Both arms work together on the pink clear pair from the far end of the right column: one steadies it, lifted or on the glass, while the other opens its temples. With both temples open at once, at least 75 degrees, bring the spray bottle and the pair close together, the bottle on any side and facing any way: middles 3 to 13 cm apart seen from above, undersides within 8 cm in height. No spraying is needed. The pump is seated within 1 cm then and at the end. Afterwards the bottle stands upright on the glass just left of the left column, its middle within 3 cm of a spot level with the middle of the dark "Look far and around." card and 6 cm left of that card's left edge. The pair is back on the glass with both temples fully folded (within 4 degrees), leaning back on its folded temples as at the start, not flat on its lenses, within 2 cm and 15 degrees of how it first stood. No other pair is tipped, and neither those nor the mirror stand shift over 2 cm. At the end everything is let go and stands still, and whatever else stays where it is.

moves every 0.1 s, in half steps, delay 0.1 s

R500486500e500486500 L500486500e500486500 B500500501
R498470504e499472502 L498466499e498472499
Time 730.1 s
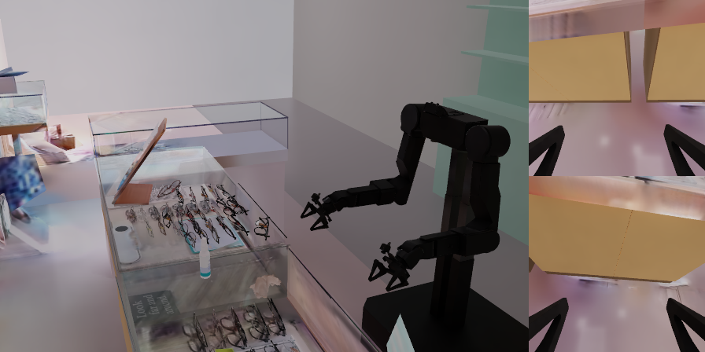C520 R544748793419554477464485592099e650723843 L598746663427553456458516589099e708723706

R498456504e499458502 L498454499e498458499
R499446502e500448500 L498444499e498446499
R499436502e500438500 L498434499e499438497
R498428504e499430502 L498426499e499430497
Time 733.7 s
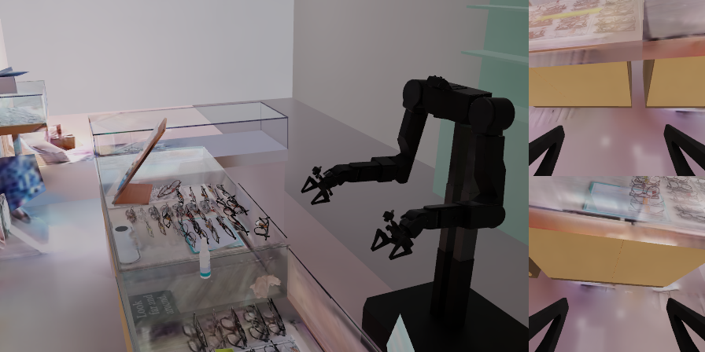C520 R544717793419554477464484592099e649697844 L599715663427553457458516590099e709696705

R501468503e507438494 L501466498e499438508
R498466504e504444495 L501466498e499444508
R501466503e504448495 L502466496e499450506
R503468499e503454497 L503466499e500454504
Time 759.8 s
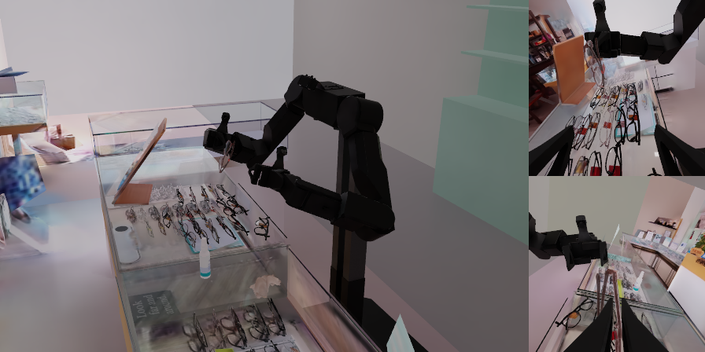C520 R468632709537488408410472467008e484668810 L494646680448510585582533546080e586664624

R535466463474476495492 L488478554
R517476475485486496493 L494482534
R515480480487488499492e489498469 L496484531
R519478482485486500492e488496471 L491488527
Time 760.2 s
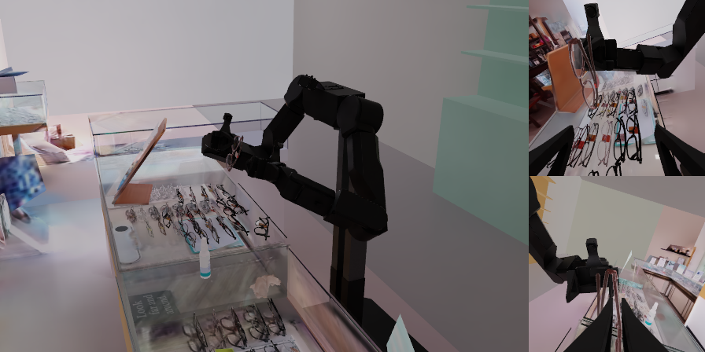C520 R474628704548475416414469460008e483671799 L492644686449511586583534545080e582664624

R520478478486486498493 L492484534
R516482483490490498492 L495486526
R505490493 L496488520
R499494502 L496488520
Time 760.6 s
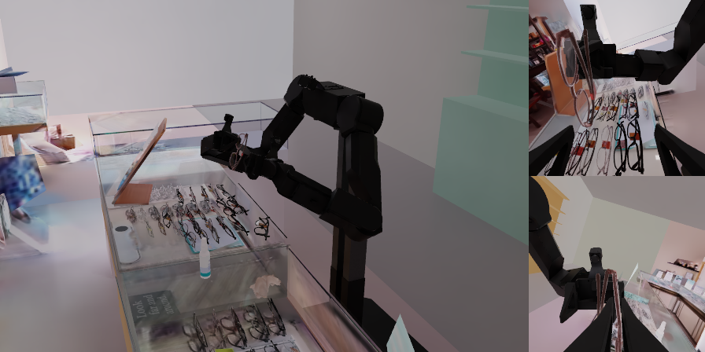C520 R478625700554468422417467455008e482672793 L490642691449511585583534545080e578665625

R498494504 L496488520
R498494504e487484516 L497488518
R498494504e485482520 L496490515
R500498504 L497490518
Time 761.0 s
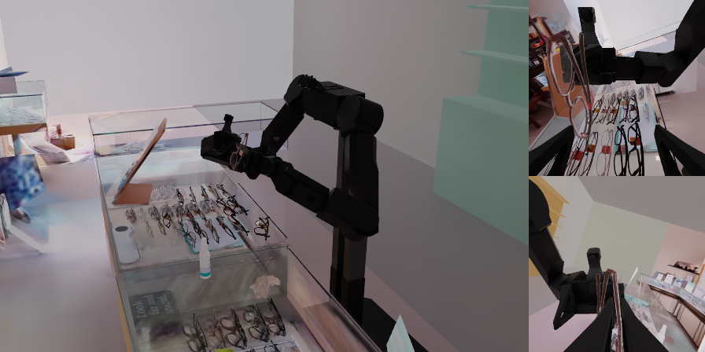C520 R478625700555468423417467455008e482671794 L489641694449511585583534545080e576666626

R500494504 L497490516
R501490503 L500492511
R501490503 L500494504
R501492503 L499494502
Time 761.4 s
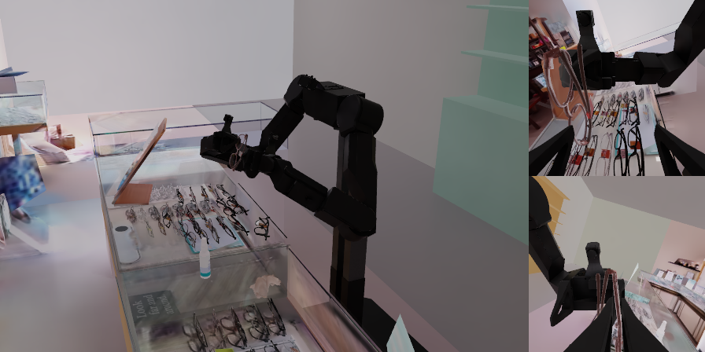C520 R477625700554468422417467455008e481670795 L489640696450510586583534545080e574666626

R501496503 L499494502
L499496502
hold
hold
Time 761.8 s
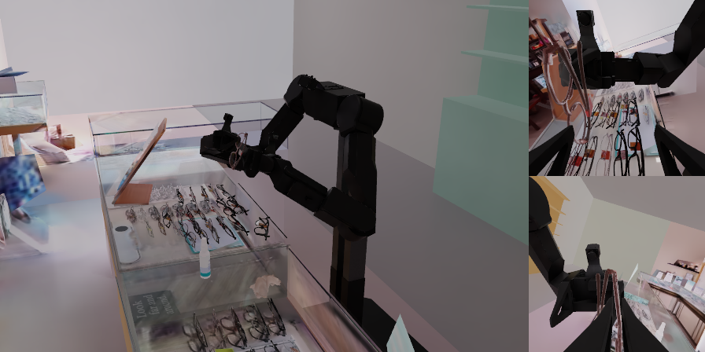C520 R478625700555468423417466455008e480670795 L489640696450510586583534544080e574667627

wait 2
L496498505
L492498509503500499500
L490498513504500502500
L489500511
L487502510502500501500
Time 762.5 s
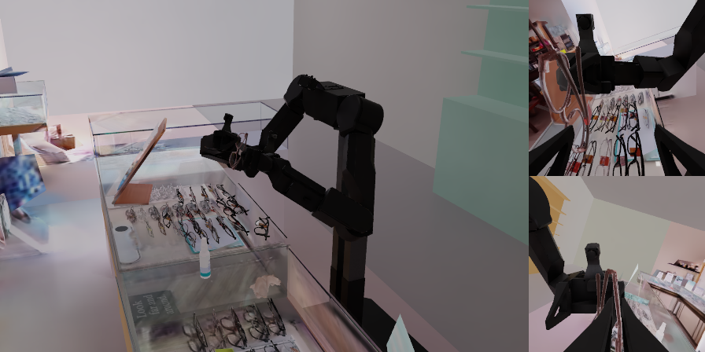C520 R478625700555468423417466455008e480670795 L488639699450507586583534545080e572668628

L489502504
L490504498
L492506492
L494506493
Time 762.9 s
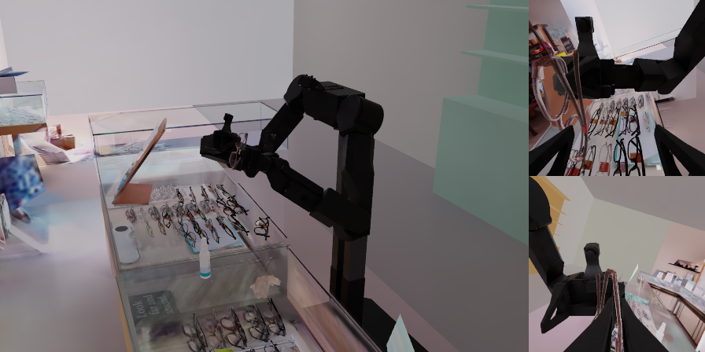C520 R478625700555468423417466455008e480670795 L487639700451506587583534544080e571669629

L493506495
L493504495
L495502496
hold
L497502497
hold
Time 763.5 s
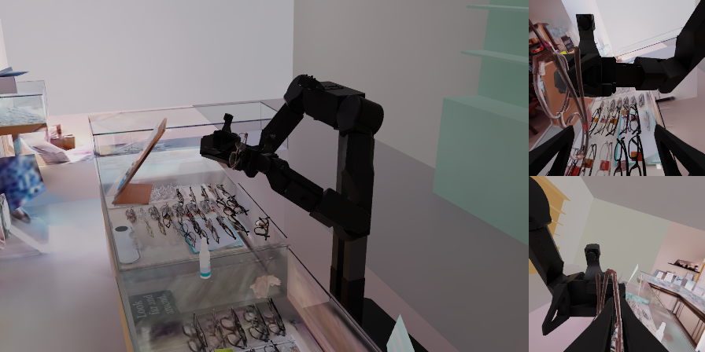C520 R477625700555468423417466455008e480670795 L487640700450507587583534545080e571669629

hold
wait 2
L496496509
L491494522
L491492531
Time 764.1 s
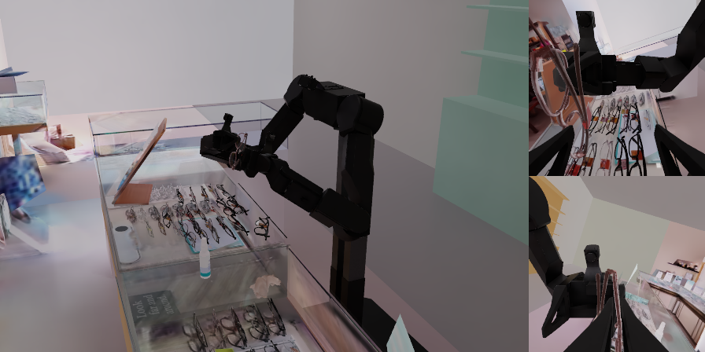C520 R477625700554468422417467456008e480670796 L485640701450508586583533545080e570669630

R504498500 L497488533
R504500500 L504492526
R504500500 L513496521
L532508522
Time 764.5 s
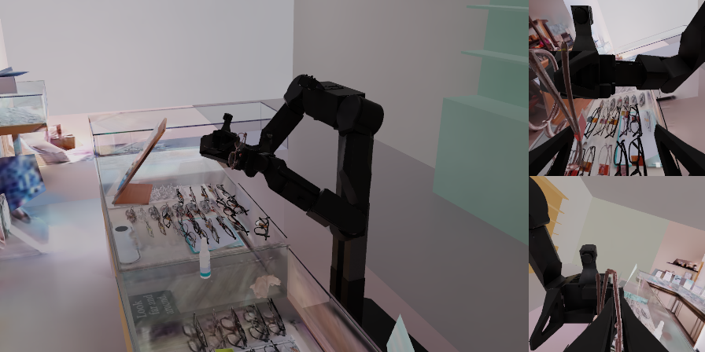C520 R477624701554468422417466456008e480669796 L484641704449508586583533545080e568671632

L548518529
L566528535
L569528536
L542532524
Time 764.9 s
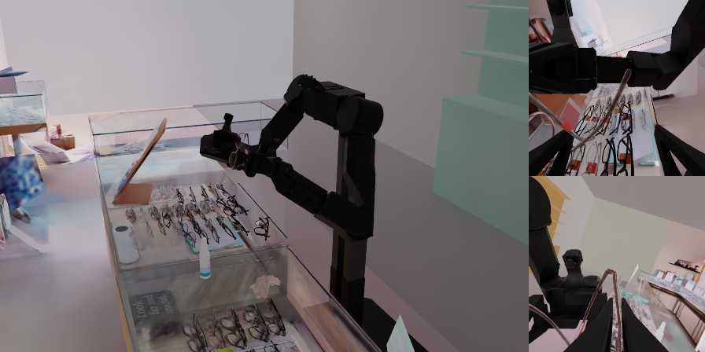C520 R478625701555468423417466455008e480669796 L491647708449509586583533545080e575674635

L512540512505502504500
L486540498
L475546492506496496500
L482528490503496497500
